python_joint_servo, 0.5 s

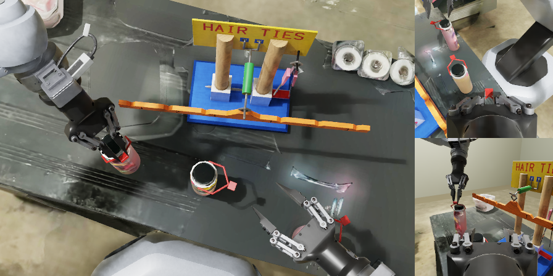R joints -12 21 -93 107 38 39 8, 279 -101 269, 49 82 -29, 85 -52 -1, 58. L joints 20 -28 39 -97 -9 -10 69, 289 168 246, -32 -50 -80, -84 55 -1, 15. Camera 165 -23 1134, 21 6 -98, 26 -97 0
right.servo_j([-0.212, 0.359, -1.624, 1.862, 0.657, 0.675, 0.133])
right.gripper.move(0.058)
left.servo_j([0.354, -0.490, 0.683, -1.696, -0.151, -0.180, 1.206])
left.gripper.move(0.015)

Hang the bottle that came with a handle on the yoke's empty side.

left.servo_j([0.488, -0.334, 0.634, -1.608, -0.447, -0.300, 1.052])
left.gripper.move(0.000)
